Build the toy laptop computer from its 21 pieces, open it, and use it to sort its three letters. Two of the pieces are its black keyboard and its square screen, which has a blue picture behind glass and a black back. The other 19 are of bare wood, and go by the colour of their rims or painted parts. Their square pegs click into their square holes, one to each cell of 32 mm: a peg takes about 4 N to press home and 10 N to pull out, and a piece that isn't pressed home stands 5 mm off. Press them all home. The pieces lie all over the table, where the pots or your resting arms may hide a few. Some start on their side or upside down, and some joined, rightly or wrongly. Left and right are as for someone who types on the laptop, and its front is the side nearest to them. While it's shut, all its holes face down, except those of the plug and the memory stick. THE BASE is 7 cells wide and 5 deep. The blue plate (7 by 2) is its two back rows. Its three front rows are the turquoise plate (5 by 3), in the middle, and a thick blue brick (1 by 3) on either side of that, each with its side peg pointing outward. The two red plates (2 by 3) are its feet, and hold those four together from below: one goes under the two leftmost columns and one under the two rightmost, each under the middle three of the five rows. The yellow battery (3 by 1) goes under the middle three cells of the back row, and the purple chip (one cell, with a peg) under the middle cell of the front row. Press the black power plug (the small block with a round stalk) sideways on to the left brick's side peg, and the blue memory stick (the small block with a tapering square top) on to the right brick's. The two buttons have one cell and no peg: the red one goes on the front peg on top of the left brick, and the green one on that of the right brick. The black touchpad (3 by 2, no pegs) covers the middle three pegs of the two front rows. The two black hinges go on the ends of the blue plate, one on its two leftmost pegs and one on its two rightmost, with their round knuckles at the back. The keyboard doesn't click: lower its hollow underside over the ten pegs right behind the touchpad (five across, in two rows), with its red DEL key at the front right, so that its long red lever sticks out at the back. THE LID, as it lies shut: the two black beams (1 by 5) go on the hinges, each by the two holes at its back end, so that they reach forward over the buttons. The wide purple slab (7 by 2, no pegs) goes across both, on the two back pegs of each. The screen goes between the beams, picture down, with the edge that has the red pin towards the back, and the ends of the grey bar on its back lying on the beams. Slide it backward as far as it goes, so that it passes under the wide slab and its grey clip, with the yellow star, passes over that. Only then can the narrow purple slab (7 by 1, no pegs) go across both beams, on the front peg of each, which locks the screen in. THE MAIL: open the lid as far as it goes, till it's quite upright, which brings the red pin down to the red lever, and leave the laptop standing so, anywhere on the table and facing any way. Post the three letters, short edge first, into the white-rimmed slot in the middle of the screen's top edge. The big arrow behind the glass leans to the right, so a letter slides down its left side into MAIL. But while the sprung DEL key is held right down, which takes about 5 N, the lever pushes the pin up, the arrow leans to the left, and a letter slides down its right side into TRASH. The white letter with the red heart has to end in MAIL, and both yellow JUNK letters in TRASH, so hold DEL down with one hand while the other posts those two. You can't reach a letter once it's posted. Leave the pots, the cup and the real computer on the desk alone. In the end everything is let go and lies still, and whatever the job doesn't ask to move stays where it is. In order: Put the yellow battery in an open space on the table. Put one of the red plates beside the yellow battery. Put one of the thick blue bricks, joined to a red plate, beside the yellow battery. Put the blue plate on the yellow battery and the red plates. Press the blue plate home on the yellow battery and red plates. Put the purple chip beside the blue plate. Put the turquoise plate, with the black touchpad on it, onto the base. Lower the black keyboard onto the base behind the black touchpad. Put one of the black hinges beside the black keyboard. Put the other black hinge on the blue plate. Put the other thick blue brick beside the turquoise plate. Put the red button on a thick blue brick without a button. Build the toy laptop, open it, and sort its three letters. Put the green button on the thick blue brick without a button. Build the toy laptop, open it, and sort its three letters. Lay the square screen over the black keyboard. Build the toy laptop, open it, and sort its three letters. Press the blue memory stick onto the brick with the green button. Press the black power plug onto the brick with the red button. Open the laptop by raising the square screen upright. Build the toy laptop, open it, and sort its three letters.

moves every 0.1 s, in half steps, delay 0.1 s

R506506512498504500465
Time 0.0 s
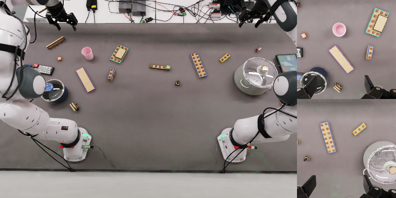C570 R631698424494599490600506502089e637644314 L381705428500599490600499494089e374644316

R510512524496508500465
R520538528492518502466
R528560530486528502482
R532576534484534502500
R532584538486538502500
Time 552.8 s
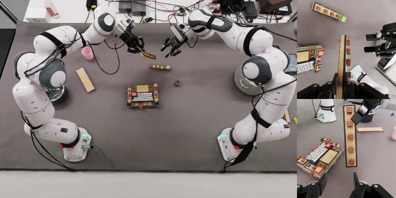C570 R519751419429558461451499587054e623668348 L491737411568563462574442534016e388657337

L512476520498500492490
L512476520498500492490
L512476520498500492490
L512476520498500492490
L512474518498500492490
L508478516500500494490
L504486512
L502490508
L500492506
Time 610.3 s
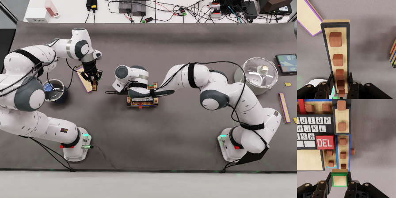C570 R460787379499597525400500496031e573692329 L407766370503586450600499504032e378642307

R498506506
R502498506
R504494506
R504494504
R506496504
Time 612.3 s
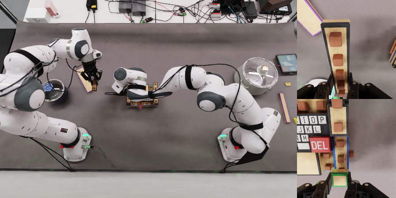C570 R459791379501597526400501497031e571696329 L407766370503586450600499504032e378642307

R498506502
R498506502
R498506504
R498506504
R498506504
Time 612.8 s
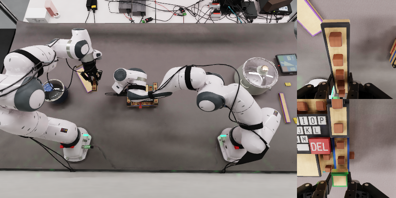C570 R459792379501597526400502498031e570697329 L407766370503586450600499504032e378642307

R498508504
R496510504
R496512504
R496512504
R496512504
R498512502
R498510502
R500510502
R500508502
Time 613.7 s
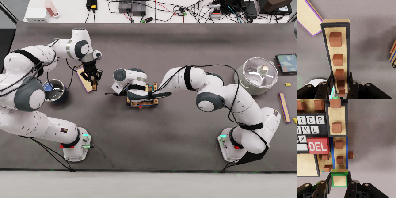C570 R459793379501597526400501498031e570698329 L407766370503586450600499504032e378642307

R500508502
R500506502
R500506502
R500504502
R500504502
R500504502
R500504502
hold
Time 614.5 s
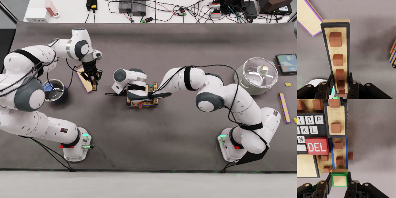C570 R459793379501596526400501498031e570698329 L407766370503586450600499504032e378642307

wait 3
R504512500498500500490
R506524498
R506534498
R506542498
R504538500
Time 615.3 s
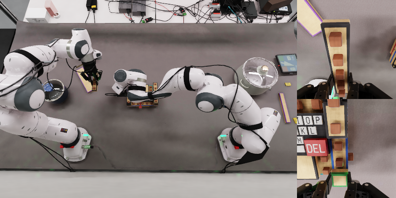C570 R459795379500596526400501498031e570698329 L407766370503586450600499504032e378642307

R502534500
R502534500
R500534500
R496518502500500502490
R492500504
R496500502
R502500500500500500490
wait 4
R502500500500500500514
R502500500500500500513
R502500500500500500513
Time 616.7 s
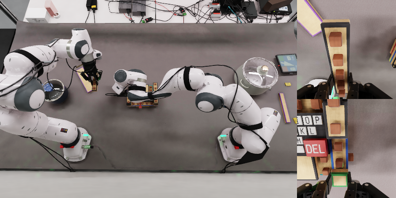C570 R459795380500596527400501498036e570698329 L407766370503586450600499504032e378642307

R502500498498500500508
R500498494
R498496490
R498496490
R498496490
R498496490
R498496490
R498496490
R494466490500500502500
R490438490502498504500
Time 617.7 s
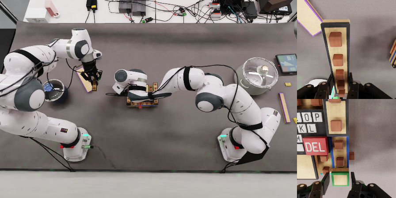C570 R459795380500596527400501498044e570698329 L407766370503586450600499504032e378642307

R492434492
R498418496
R508412498502502500500
R514416498
R528412500500504498500
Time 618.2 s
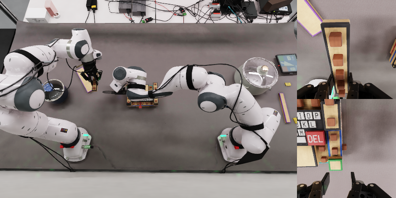C570 R456781381496595530400496498044e571693328 L407766370503586450600499504032e378642307

R538412504498506496500
R544418506498508496500
R556422518498512496500
R564426528496516498500
R566436530496518498500
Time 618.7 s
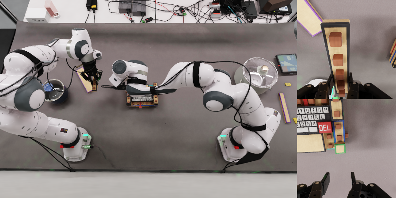C570 R460766384497595532400496503044e575684327 L407766370503586450600499504032e378642307

R570442538496522500500
R574444542498524500500
R572450540498524502500
R574452544498526502495
R576454548498528504495
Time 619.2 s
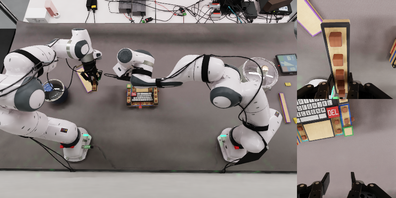C570 R469755394498595533402493516044e582677329 L407766370503586450600499504032e378642307

R574456548498526504495
R576458550500528504500 L510488502502502500490
R578460552500530506500 L520478504504504500490
R572464548500528506500 L528470506506504500490
R572464550500528508500 L548470496504504500490
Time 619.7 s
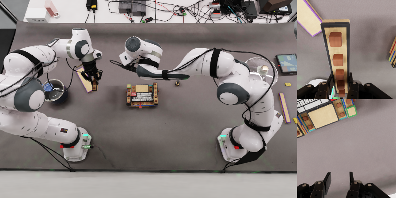C570 R481748405501594534406489533039e588671330 L408764370502587451600499503032e378641306

R572466554502530510500 L564474486498502500490
R568468550502528510500 L570482480
R568472548502528510500 L580492474492500502490
R566472546502526512500 L586498472490500502490
R566472546502528512500 L594502470490500502490
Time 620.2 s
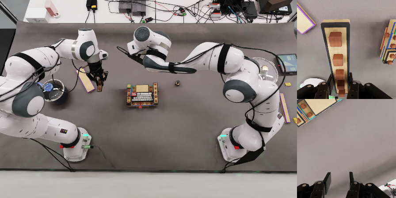C570 R492742416502593536414483549039e594667330 L420762366502588452600499501032e379641303

R550480532500520510500 L572504482490500502490
R550480530500520508500 L574512486490498502490
R552480532500522510500 L580522488490498502490
R558478538502526512500 L594530488490496502490
R548482532502520510500 L582528494490498502490
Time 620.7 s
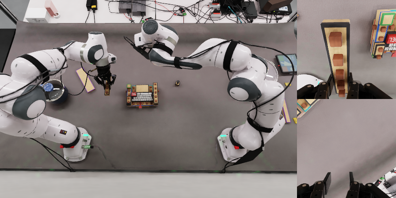C570 R501739423502593537423478560039e598664331 L432763360500587450600499500032e382641304

R552482532502520510500 L584536490490498502490
R554482532502522510500 L586542488490498502490
R560480536502526512500 L592550484488496502490
R550482528500520510500 L578542488490496502490
R556480532502522512500 L578550488490496502490
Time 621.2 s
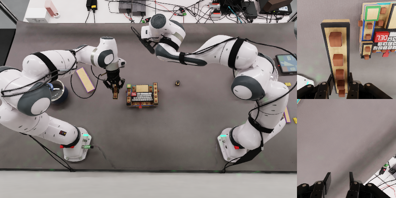C570 R511736431502592539434473570039e602661331 L445769355499586448600501500032e386643310

R562480536502526514500 L578558488492496500490
R564480536502526514500 L576558488492496500490
R572480540502530516500 L570558492494496500490
R578478542504532516500 L564556498496496500490
R568482534504528514500 L554548504
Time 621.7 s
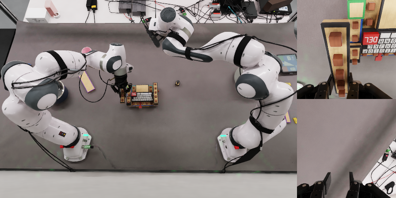C570 R522734440502591540449466579039e607659330 L454778352499586448600501501032e390646316

R572482534504530516500 L544538510498496498490
R574482534502532518500 L538530516500496498490
R566484528502528516500 L532524516
R574484530504528516500 L528518514
R576484532504530518500 L526514512498498500490
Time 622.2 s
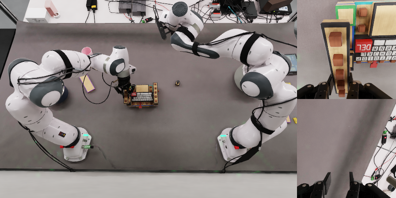C570 R534731448502590543468460586039e612656329 L457782354501587450600500502032e392647319

R566486524504528516500 L524514510
R572486526504530518500 L522512508
R576484526504532518500 L520512506
R566486520502526516500 L520512506
R574486522504528518500 L520512506
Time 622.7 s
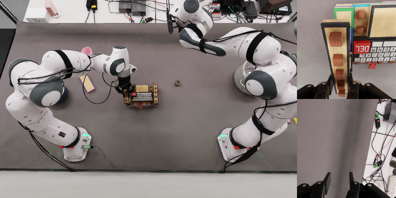C570 R548730454502589545489455589039e616654328 L458782354501587451600499502032e393648319

R578486524504532520500 L520514506
R566488518504528518500 L520514506
R572488518504528518500 L520514504
R576488518504530520500 L520514504
R564490514504526518500 L520514504
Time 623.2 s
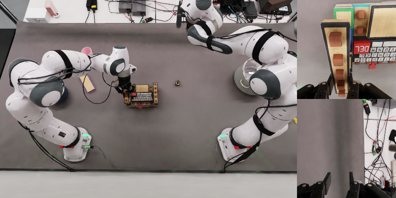C570 R561729460501588547510453588039e620652327 L458782354501587451600499502032e393648319

R574490514504528520500 L520514506
R578490514504532522500 L520514506
R566490510504526518500 L518512506
R574490510504528518500 L514510504
R578490510506530522500 L512508504
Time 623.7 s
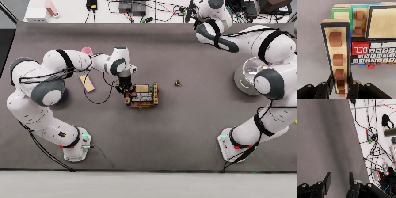C570 R575728464501587549531453582039e624650325 L459783354501587451600499502032e393648320

R564492506504526518500 L512508504
R566492504504526518500 L512506504
R560492500504524518500 L510506504
R556492500504524518500 L510508502
R548492500504518514500 L510508502
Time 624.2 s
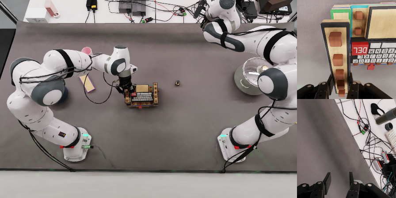C570 R587728466500586552550455574039e627649324 L459783355502587451600499502032e393648320

R538488502504516514500 L510508502
R528484506506514514500 L510508502
R522482506506512512500 L510508502
R520482506504510510500 L510506502
R518484506504510510500 L508506502
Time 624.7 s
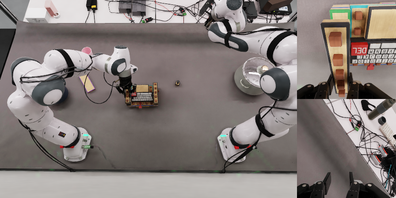C570 R593727468500584554559457568039e628648323 L460783355502587450600500502032e394649321

R516482506504508510500 L504502502
R516482508504508510500
R516484506504508508500
R512486502504506506500 L496496500
R506488500 L496496500
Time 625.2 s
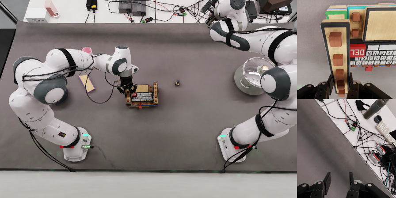C570 R595726470499583556565458564039e629648323 L461784355502586450600499503032e394650322

R504490498 L496496500
R504492496 L496496500
R504492496 L496496500
R504490496 L496498500
R504490496 L496498498
R504490496 L496498498
R504490496 L496498498
R504490496 L496498498
R504492498 L494498498
R502494498 L496498498
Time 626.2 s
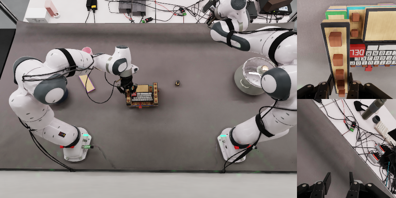C570 R596725470498583556565458563039e629648322 L461784355502586449600500503032e394650322

L496498500
L496498500
L496498500
L496498500
R528508496498508506500 L496498502
R556516490498516510500 L496498504
R582522486498522514500 L496498506502500500490
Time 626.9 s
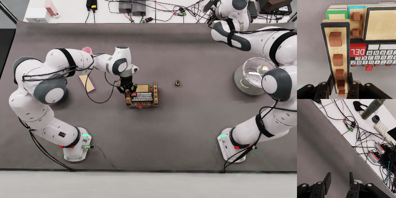C570 R598725469498583556568460561039e630648321 L461784355501586449600500502032e394650322

R572518484500520512500 L496498504
R574512486502524514500 L496500504
R574506490504528520500 L496500504
R558504492504524518500 L496500504
R568504492504526520500 L496500504
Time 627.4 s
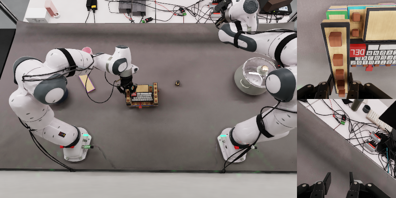C570 R614728468498582557581468549039e633646319 L461784355501586449600500502032e394650322

R574504492504528522500 L496500504
R558502492504522518500 L496500504
R566502492504524518500 L498498504
R572502490506528522500 L498498502
R558500492504524518500
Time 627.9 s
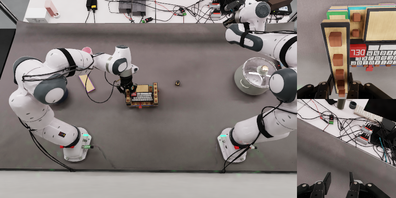C570 R627729467497580560592478533039e635646317 L460784355501586450600500502032e394650322

R566500490506524520500
R570500488506526522500
R556498490504522518500
R566498488506520518500
R570496490506522520500
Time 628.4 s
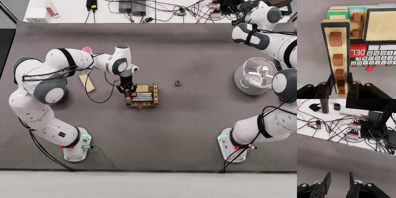C570 R641730466498577564598491515039e637645315 L460784355501586450600500502032e394649322

R558494492506518516500
R564494490506518516500
R568494488508520520500
R558494490506516518500
R564496486506516518500
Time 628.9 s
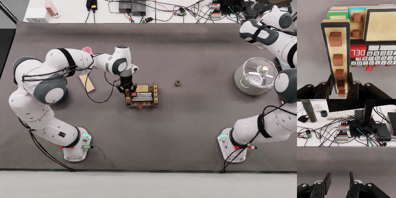C570 R656730463498574568600505498039e639645314 L460783355501586450600500502032e394649322

R566498484506518518500
R558498486506514516500
R562504482506516518500
R562506478506516520500
R558508478506514520500
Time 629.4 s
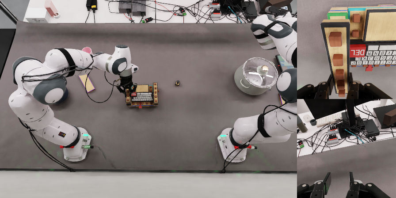C570 R671731459499571571597519483039e641644313 L460783356501587450600500502032e394649322

R560510476504514520500
R558512474504514522500
R550512476504512522500
R552514472504512524500
R556514470506512524500
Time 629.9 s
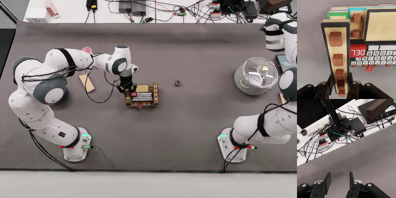C570 R686735453501569573590532469039e643644313 L460784355501587450600500502032e394649322

R554514472506510522500
R558514472506510524500 L500502500
R558516472506510524500 L500504498
R554514476506508524500 L500506498
R556518474508510524500 L500508498
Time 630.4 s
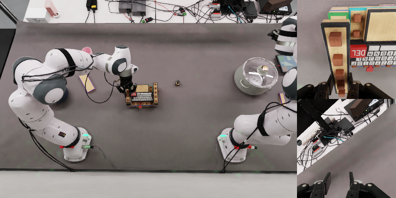C570 R699740444500567574579546459039e646644312 L460784355501587450600500502032e394649322

R560520474508510524500 L500508498
R558522478508510522500 L500506498
R560526478506510522500 L502506500
R564530480506510524500 L502506500
R562532482506510522500 L502506500
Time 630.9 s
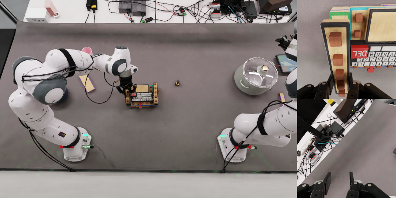C570 R712745436499565576566558451039e650645311 L460785355501587450600500503032e394649322

R564534480508510524500 L502508500
R566536480508512524500 L504508500
R564534482508510524500 L504510500
R566536480508510524500 L504510500
R568538482508510524500 L504510500
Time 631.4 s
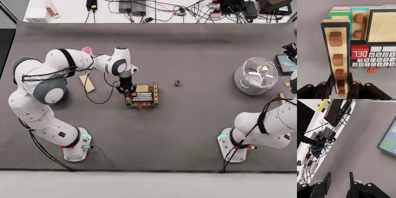C570 R725752427498562578551568447039e654646313 L460785355501587451600500503032e394649322

R570538484508512524500 L504512500
R572542484508512524500 L504512500
R574544486508512524500 L504512502
R574546486508510524500 L506512502
R556532500506506518500 L506512502
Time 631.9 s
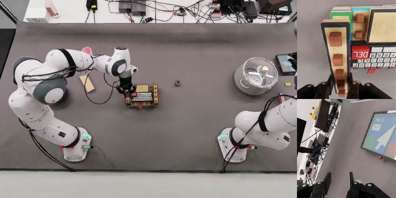C570 R737761417498560580535575444039e661649315 L459786355501587451600500503032e394649322

R556536502506506518500 L506512502
R556542500506506518500 L506514502
R562550494506508520500 L506516502
R552542498506504516500 L506514502
R552550496506504516500 L506514502
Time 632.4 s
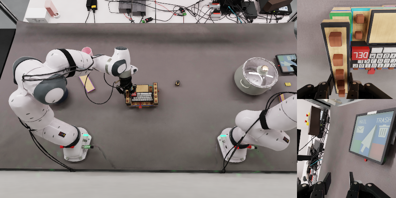C570 R746769411497559581522579443039e668653319 L459786355501587451600500503032e394649322

R552556494506504518500 L506514502
R554564490506506520500 L506514502
R546554498506504516500 L506512502
R544560498508502516500 L506512502
R540560504508502514500 L506512502
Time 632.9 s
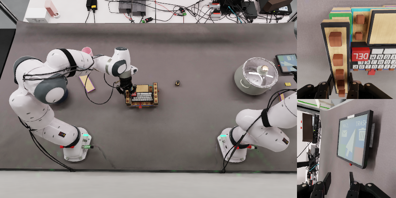C570 R753780405496557582511582443039e675659322 L459787355502587451600500503032e394650323

R536558504508502514500 L506512502
R534554506506500512500 L504512502
R528546512508500510500 L504514502
R526538518508498506500 L504514502
R522530522510498504500 L504514502
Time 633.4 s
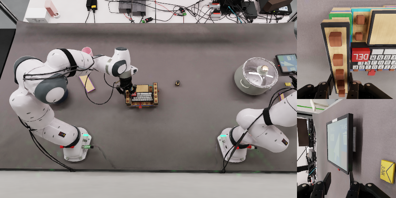C570 R757789402495555583503583445039e682665325 L460787355502587451600500503032e395650323

R518526524508496504500 L504514502
R516522524510496502500 L504512502
R514516524508496500500 L504510502
R514514528510496500500 L504510502
R512512532510496498500 L504510502
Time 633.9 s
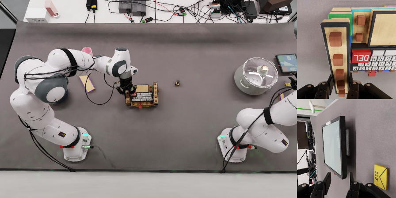C570 R759793402495554584500584446039e685668326 L460788355502587450600500503032e395650323

R510510532510494496500 L504512502
R508508530510494496500 L506512504
R506506530510494496500 L506512504
R506504526508494496500 L506512504
R506502524508494496500 L506512504
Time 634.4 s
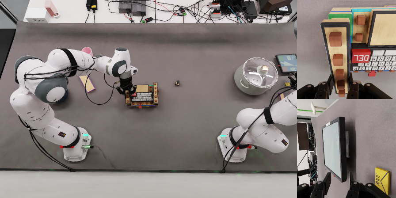C570 R759794403496552585500585448039e685670327 L460788355502587450600500503032e395650323

R506502524508494496500 L506512504
R506502522506494498500 L506512504
R506502522506492498500 L506512504
R506502522506492498500 L506512504
R506502522506492498500 L506512504
R504504520506492498500 L506512504
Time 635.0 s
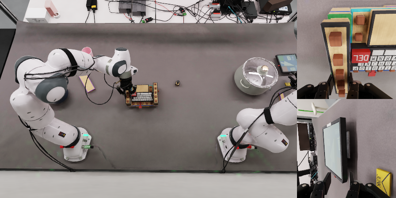C570 R759794404497552585500585448039e686670327 L460788355502587451600500503032e395650323

R504504520506492498500 L506512504
R504506516504494498500 L504512504
R502506514504494498500 L504512504
R500504514504494498500 L504512502
R500504512504494498500 L500508500
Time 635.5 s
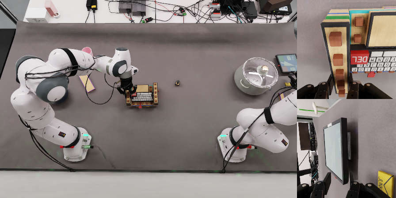C570 R760794405496551586501586449039e686671327 L460790355502587450600500503032e395651324

R502502512504494498500
R502502512504494498500
R502502512504494498500
R500504512504494498500
R500504512502494498500
R500504510
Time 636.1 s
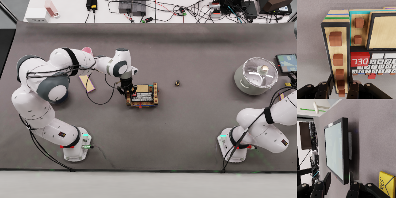C570 R760794405495550586501587450039e686671327 L460790355502587450600500503032e396651325

R500504508
R500502506
R500502506
R500504506
R500504506
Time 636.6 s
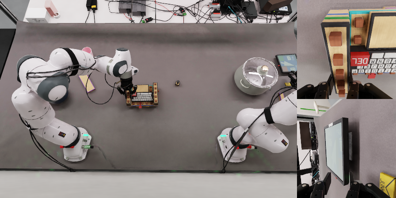C570 R760794406495550586502587450039e687671328 L460790355501587450600500502032e396651325

R500504506
R498504506
R498504506
R498502504
R498502504
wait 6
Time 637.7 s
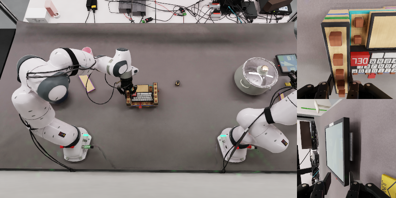C570 R760794407495550587502587450039e687672328 L460790355501587450600500502032e396651325

hold
hold
hold
hold
hold
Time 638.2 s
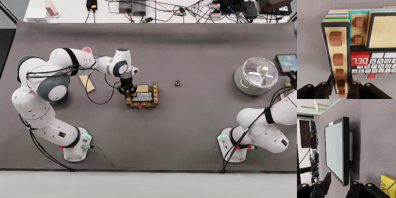C570 R760794406494550586503587450039e687672328 L460790355501587450600500502032e396651325

L496516490498500502490
L490530480494500504490
L492548482496500504490
L492562482
L496564490500500502490
L500500500
hold
L496496492
L496496492
L496496492500500500514
